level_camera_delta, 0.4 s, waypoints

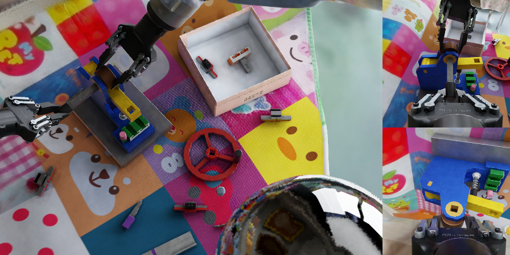R -169 928 499, -65 68 -34, 65 26 -72, 45. L -252 932 425, 53 70 47, 67 0 -75, 20. Camera 1113, 0 92 39, 100 0 0

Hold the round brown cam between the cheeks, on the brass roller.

R500500500500500500455 L503500503500500500480
